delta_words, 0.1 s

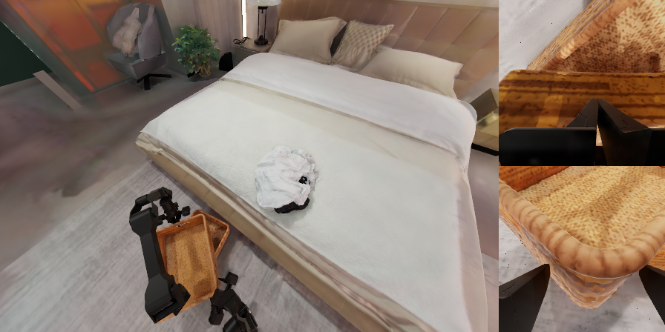R -177 929 -95, -73 59 34, 41 -2 91, 73. L -449 926 211, 15 88 -45, 93 2 36, 0. Camera 1154, -1 82 57, 100 1 0

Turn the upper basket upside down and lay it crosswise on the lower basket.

R left 5 up 7 away 8 tipaway 2 tipleft 1 close 5 L right 2 up 2 near 5 tipnear 1 tipright 1
